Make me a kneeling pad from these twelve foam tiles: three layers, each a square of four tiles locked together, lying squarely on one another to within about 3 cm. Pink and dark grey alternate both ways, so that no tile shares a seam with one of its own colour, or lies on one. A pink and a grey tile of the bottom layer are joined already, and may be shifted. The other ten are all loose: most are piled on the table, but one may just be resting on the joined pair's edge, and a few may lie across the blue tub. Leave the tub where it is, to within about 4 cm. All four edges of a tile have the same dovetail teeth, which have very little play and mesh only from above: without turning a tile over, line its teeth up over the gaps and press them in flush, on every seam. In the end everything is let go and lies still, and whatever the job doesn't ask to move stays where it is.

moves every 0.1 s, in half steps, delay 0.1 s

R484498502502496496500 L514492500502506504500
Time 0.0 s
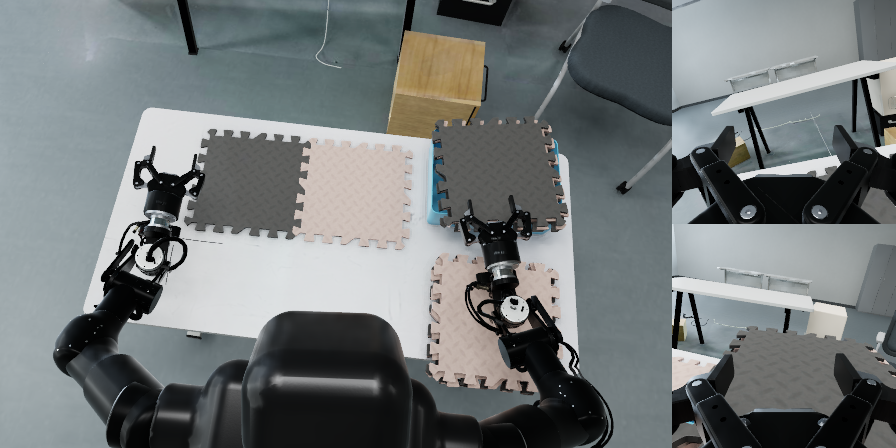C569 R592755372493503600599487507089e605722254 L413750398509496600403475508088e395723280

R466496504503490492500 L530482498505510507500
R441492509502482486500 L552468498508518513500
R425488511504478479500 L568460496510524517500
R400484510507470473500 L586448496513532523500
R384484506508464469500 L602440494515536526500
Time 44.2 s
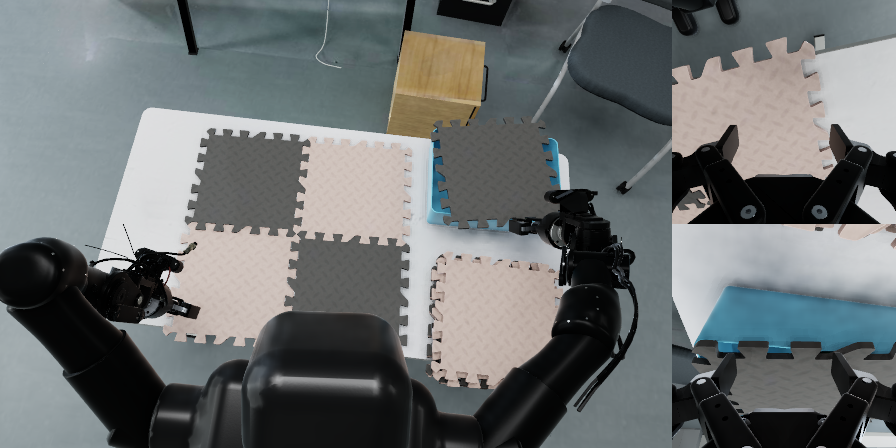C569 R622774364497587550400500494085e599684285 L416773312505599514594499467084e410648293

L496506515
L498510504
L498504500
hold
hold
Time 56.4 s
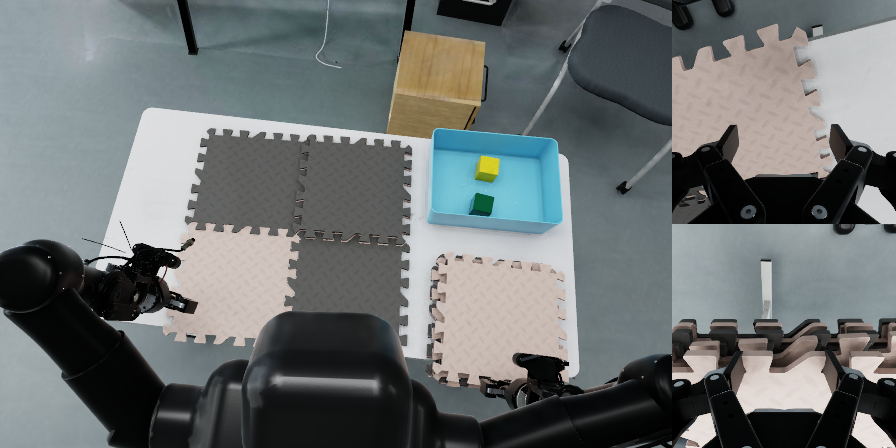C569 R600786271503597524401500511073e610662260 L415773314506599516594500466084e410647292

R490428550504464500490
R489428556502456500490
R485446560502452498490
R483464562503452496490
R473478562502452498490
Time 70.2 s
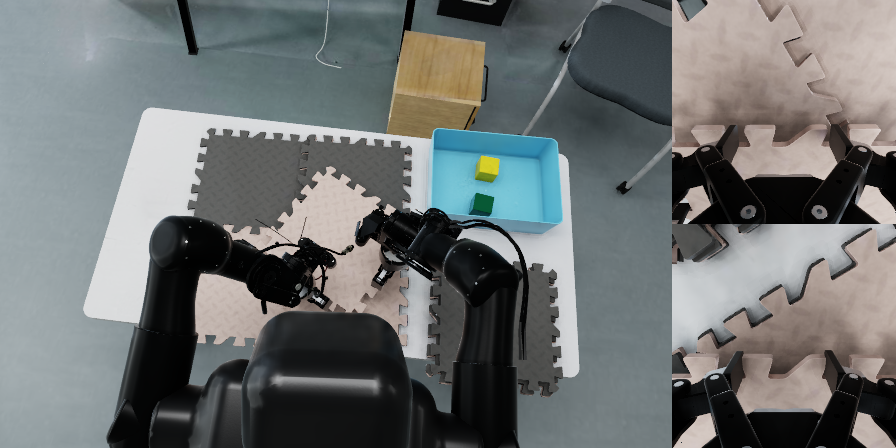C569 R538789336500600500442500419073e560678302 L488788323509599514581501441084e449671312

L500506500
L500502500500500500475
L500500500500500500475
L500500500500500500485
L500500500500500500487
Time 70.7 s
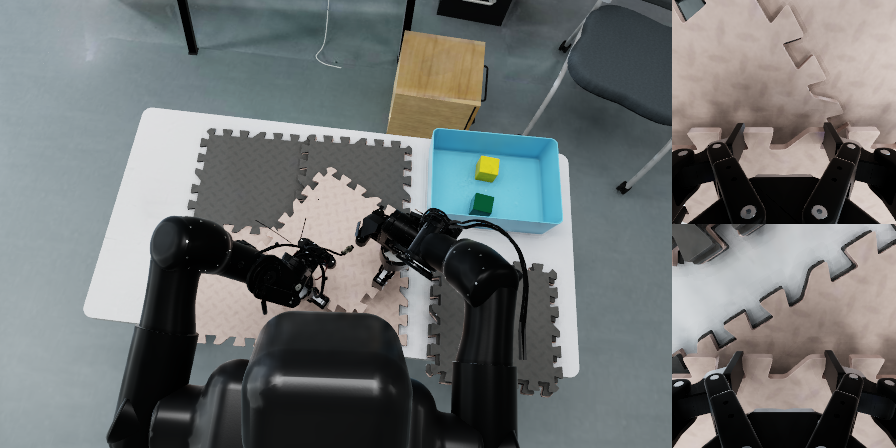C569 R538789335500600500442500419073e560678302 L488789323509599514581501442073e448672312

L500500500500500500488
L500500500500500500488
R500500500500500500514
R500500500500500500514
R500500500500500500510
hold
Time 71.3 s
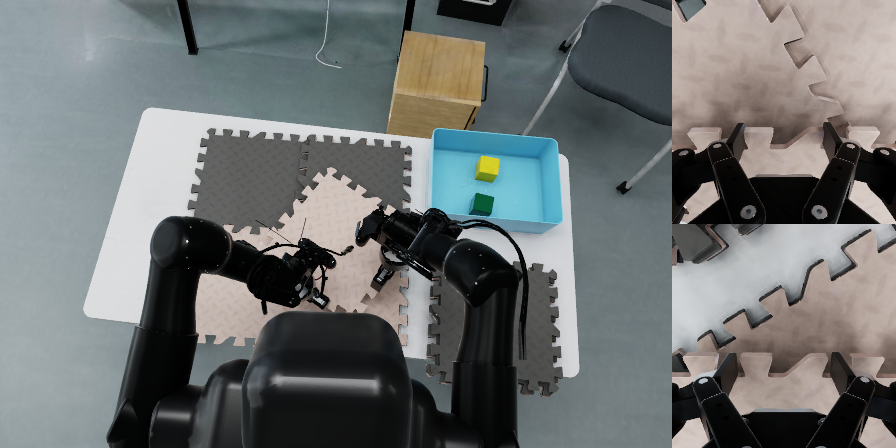C569 R538789336500600500442500419084e560678302 L488789323509599514581501441072e448672312

hold
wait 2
R500494500
R500486500
R500466498
R502450498
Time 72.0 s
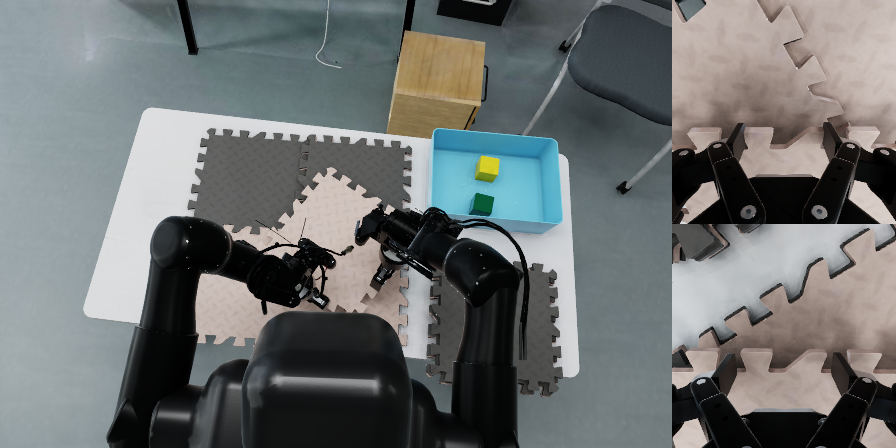C569 R538787336500600500442500419085e561676302 L488789323509599514581501441072e448672312

R513468490502506500500 L489500511500496500490
R524492479504510502500 L478502521500492500490
R541504457504518502500 L460502539500486500490e463506507
R554502445504524502500 L449504548500480500490e455508507
R570504427506530503500 L435504566500474500490
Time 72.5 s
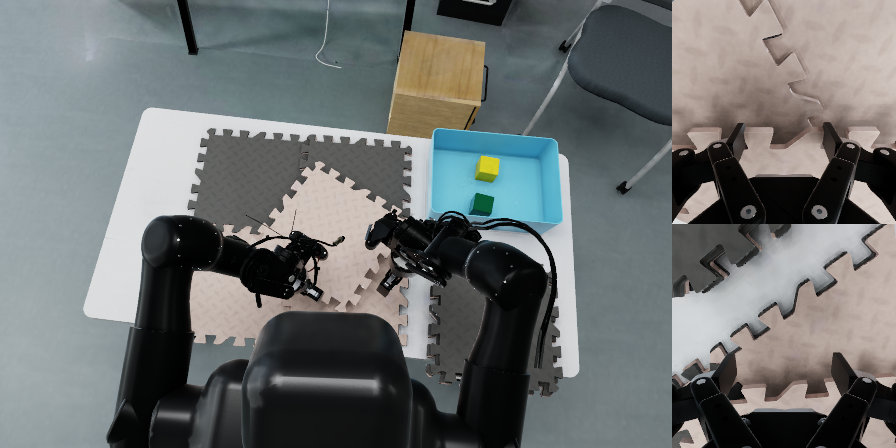C569 R543783330499600503434502425085e569669299 L483789329508599515585501447072e444673313

R581506418509538505500e600484458 L424506574500470500490
R587508405507540505500e605492449 L415506583502466500490
R587508403507542505500 L411508583500466500490
R587508399507542505500 L415508581500470500490
R587508401507542505500 L420506576500472500490
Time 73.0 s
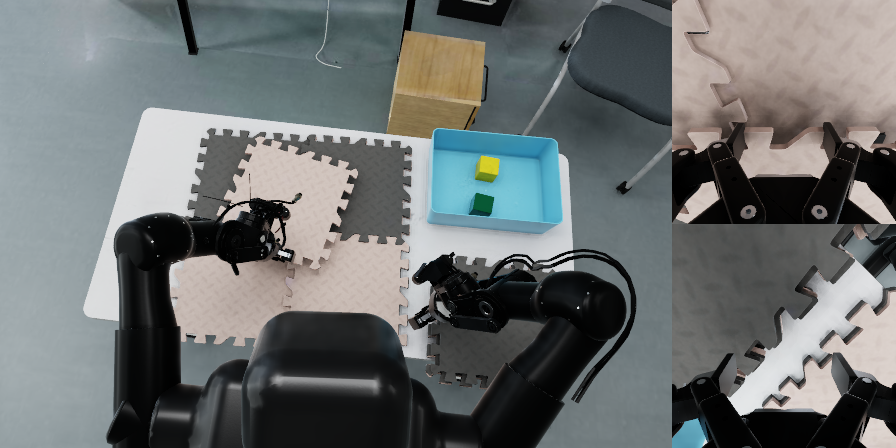C569 R564784309498599513413504452085e591665286 L463791348504599516596501472072e433676314

R587510401507544505500 L433506562500474500490
R587510401507544505500 L440506556502476500490
R581508406507542505500 L456514539500484500490
R578508412507540505500 L465522530500488500490
R567508423506536503500 L484526514500494500490
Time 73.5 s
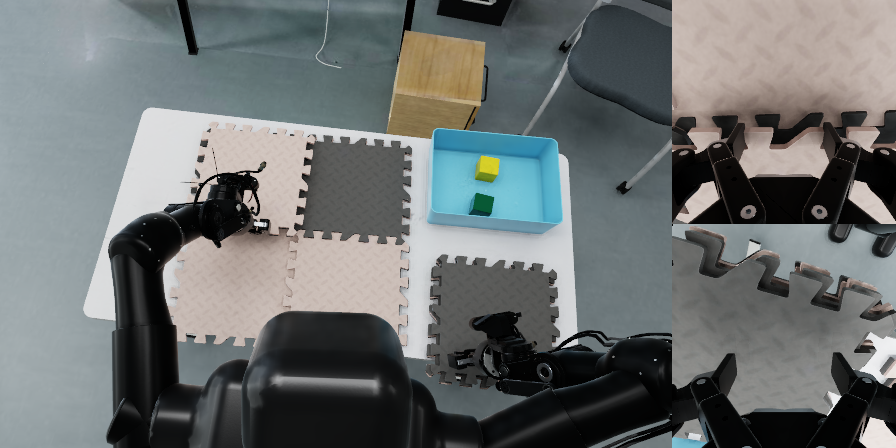C569 R586787286500598521401503486085e611667262 L448793363501598517600500491072e429682314

R557508435506532503500 L494524503
R542508449504524503500 L500514496
R537512459504520503500e509524390 L498506498
R522516479504512502500
R514520486500510500500
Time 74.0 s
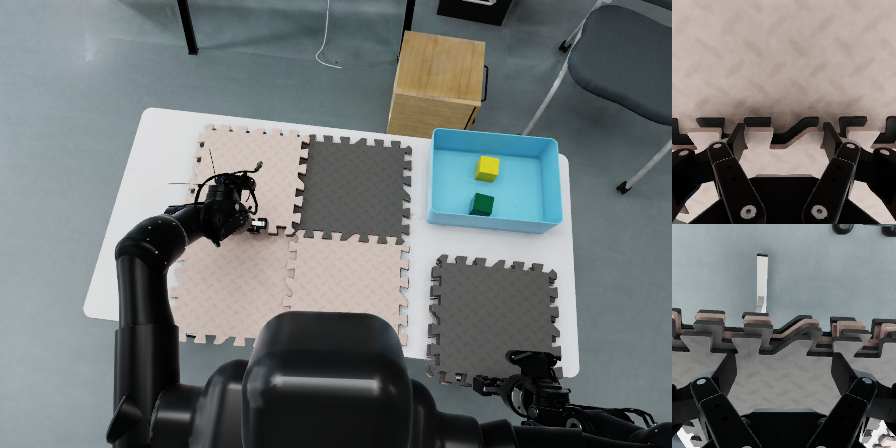C569 R598789273502596527400500508085e616670238 L447796364501598517600500493072e429686314

R501514490
R499504492
hold
hold
hold
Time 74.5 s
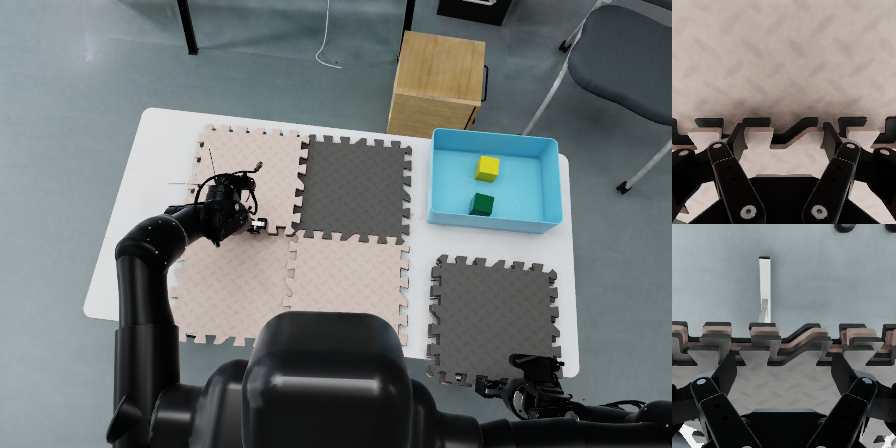C569 R599791271503597526401500510085e616670245 L447796364501598517600500492072e429686314

hold
L500492500496500500490
L500486502492500501490
L501490506
L501498506
hold
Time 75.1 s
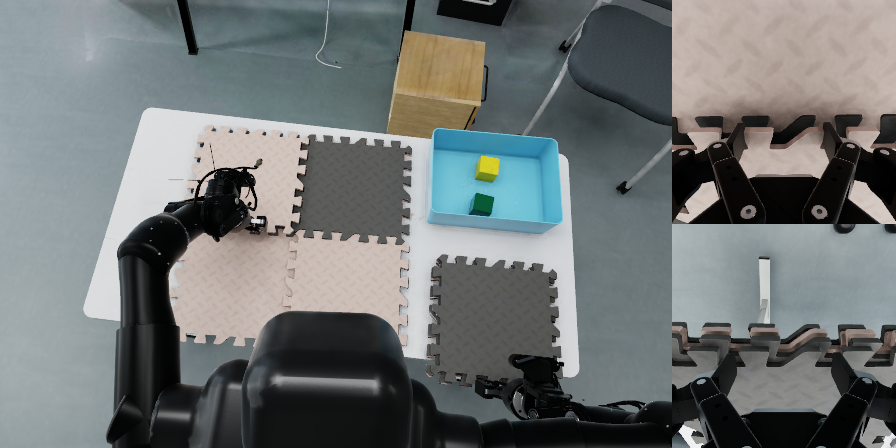C569 R599791271503597526401500510085e616670245 L446795364500599514600501492072e430686314

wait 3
L502500502502500500504
L502502502
hold
L500502500
L500504502
L500504502500500500490
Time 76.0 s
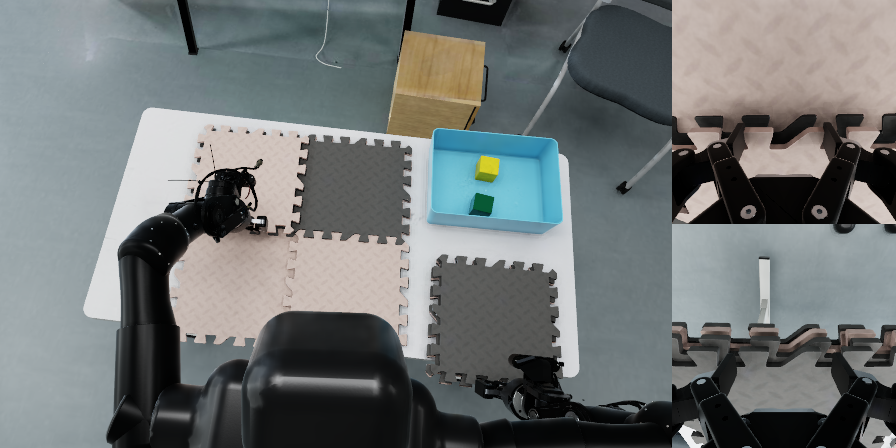C569 R599791271503597526401500510085e616670245 L447795364500599515600501492072e430686314

L500504504
L499506508500500500504
L500508502
L499508494
L501508490500500500490
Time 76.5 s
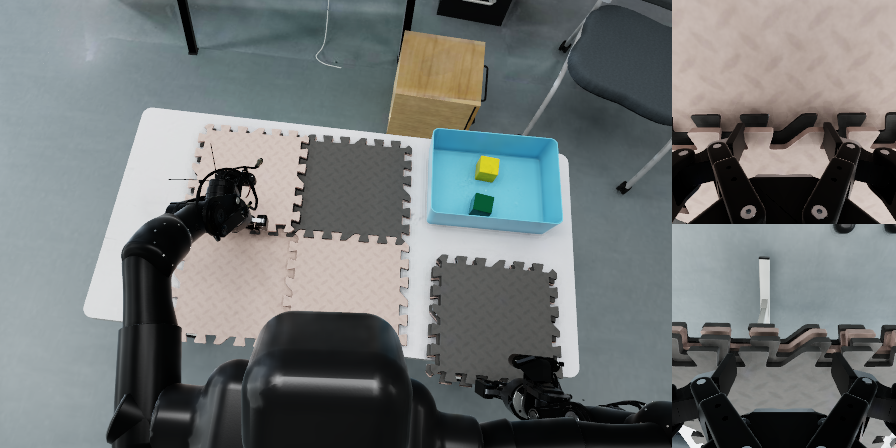C569 R599791271503597526401500510085e616670245 L447797365500599515600501492072e431688314

L499508490
L500508496500500500504
L498506500
L498510504
L500516504500500500490
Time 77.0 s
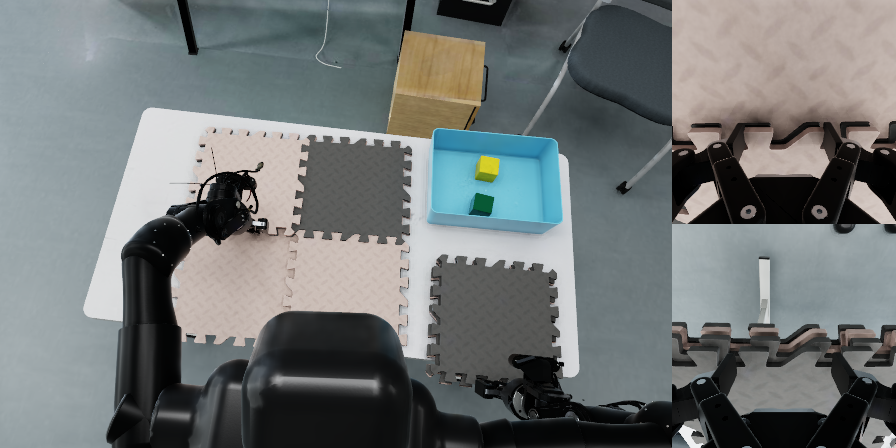C569 R599791271503597526401500510085e616670245 L447798364500599514600501492072e431689314

L502512502
L502506500500500500504
L500502500500500500514
L500502498500500500513
L500500500500500500508
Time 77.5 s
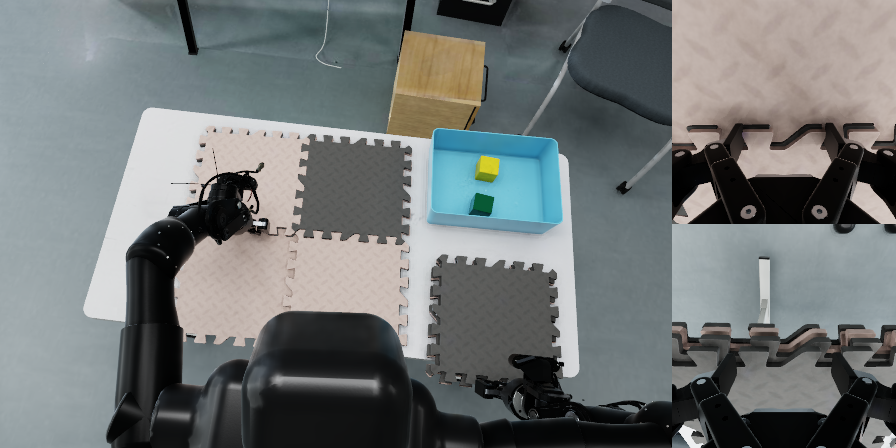C569 R599791271503597526401500510085e616670245 L447800364500599514600501492079e432691314

hold
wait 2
R502510502
R504518502500498500500
R502518498
R500514496
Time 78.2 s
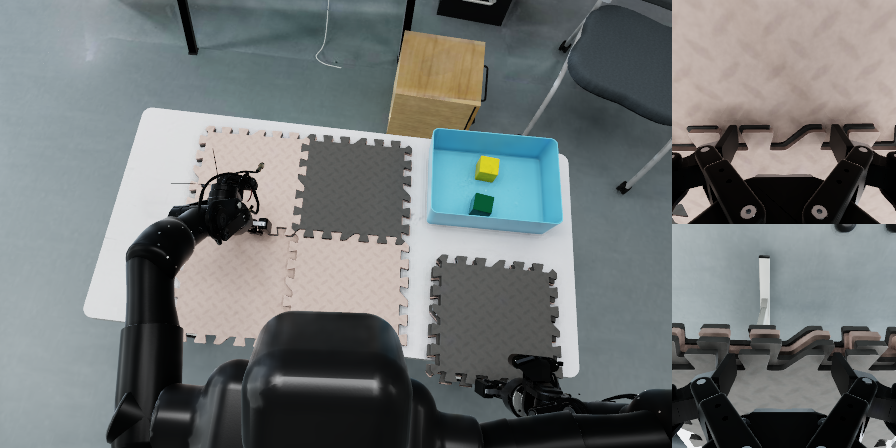C569 R600793271503597526400500510085e616671249 L447800364500599514600501492084e432691314

R500508500
R502506500
R500502502500500500476
R500500502500500500476
R500500502502500500484
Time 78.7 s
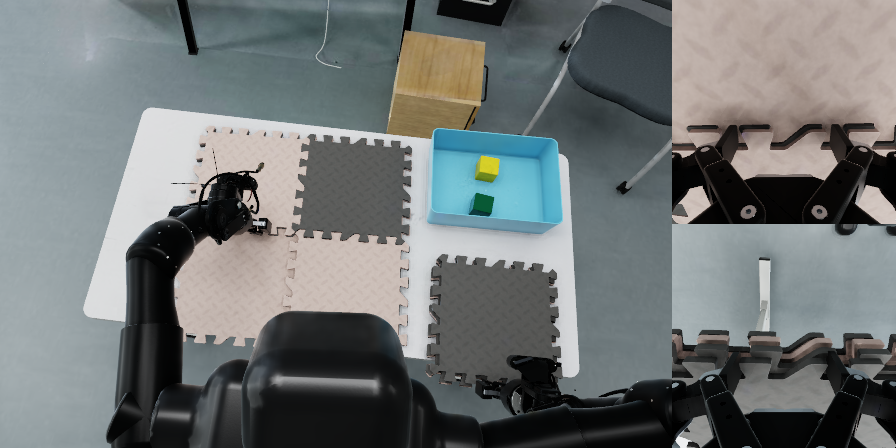C569 R600795271503597525400500509075e616672252 L447800364500599514600501492084e432691314

R500500502500500500488
R500500500500500500489
R500500500500500500489
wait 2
R500484500
R500468500
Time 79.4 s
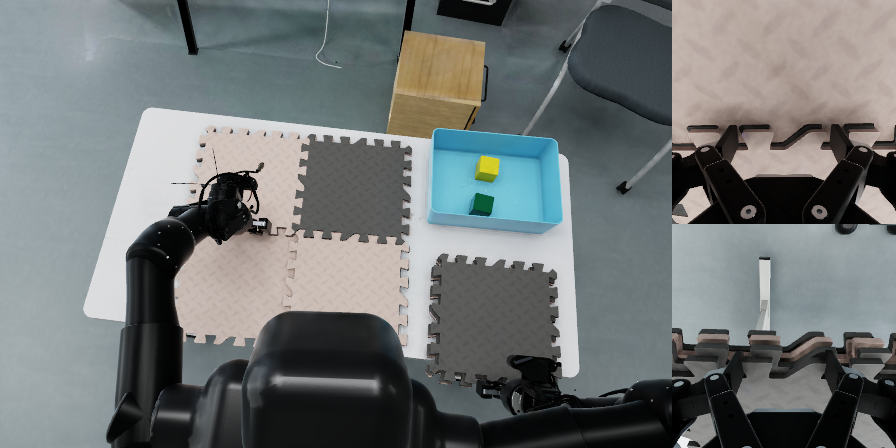C569 R600794271503597525400500509073e615672249 L447800364500599514600501492084e431691314

R501444506
R497424512506504501490
R505402542508498499490e464516337 L502486496
R501396560506488497490e476500430 L501470494
R476426587504470498490 L503460471500510500500
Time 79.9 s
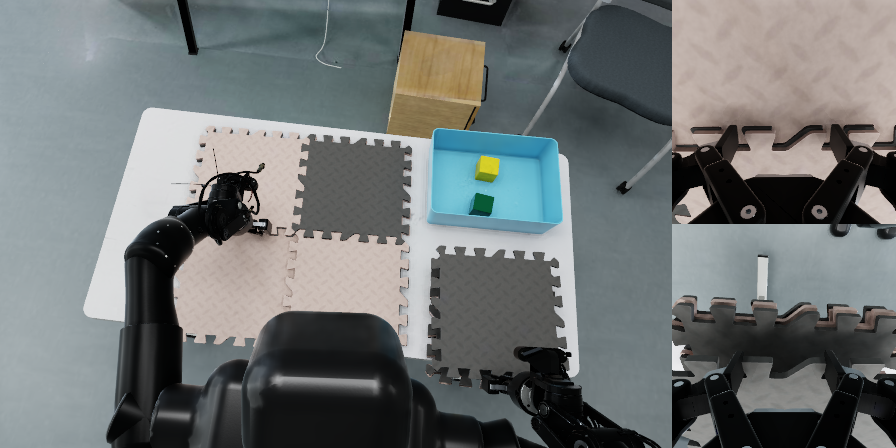C569 R598778275501597525400500504073e613672219 L447798363500599514600501492084e431688314

R458456604502458500490 L508460447500516500500
R438478606502450500490 L512464414496522500500
R423492598502450500490 L514468396496528500500
R402498576500452500490 L516468385496530500500
R391498563500452498490 L516468381496532500500
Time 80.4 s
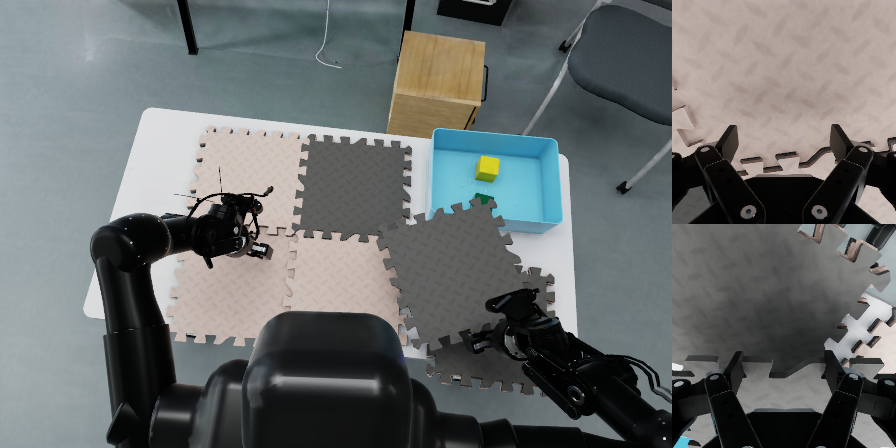C569 R583769299491597525406500466073e616670241 L451790344503599512596501473084e425673312

R381502547500454498490 L517470387496530500500
R377504535500458500490 L515472393496528500500e482468484
R375516519500460500490e453520612 L513476408498524500500e488476487
R376524511500464498490e444532607 L514478418498520498500
R387544497498470500490 L510486434498518500500
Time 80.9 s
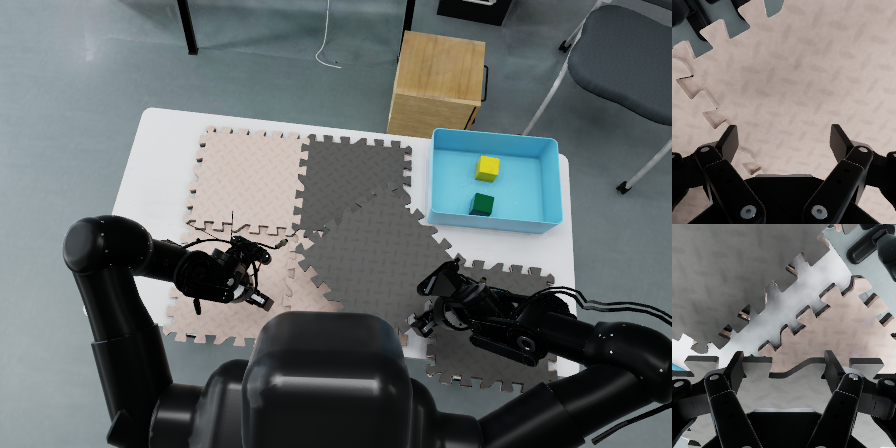C569 R553771309484597520425501434073e607670272 L455783317505600509586500449084e422664308

R399556496498474502490 L508494447498514500500
R418558492498480500490 L504506469498508500500
R429552494500482500490 L500514486e527504509
R445544493500486500490 L499510494e527498507
R455536495500490500490
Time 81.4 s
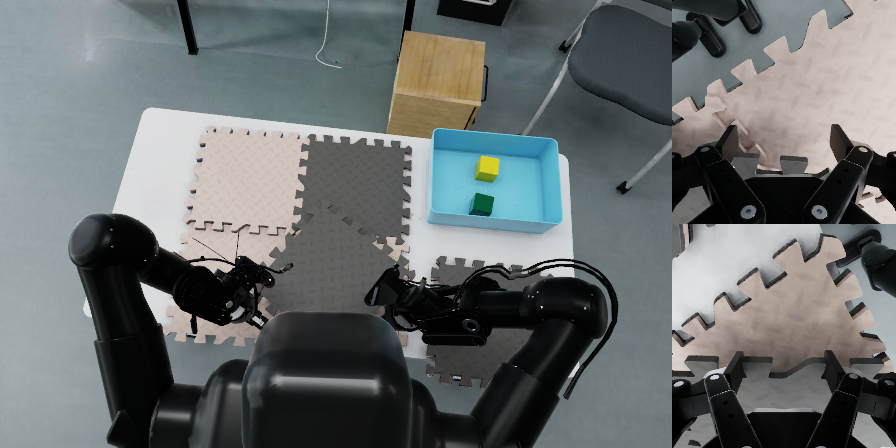C569 R531784308480597516439500421073e592681291 L456784308506600507582499443084e424663309

R468524498500492500490
R478516499e470506518
R488508499e481498510
hold
hold
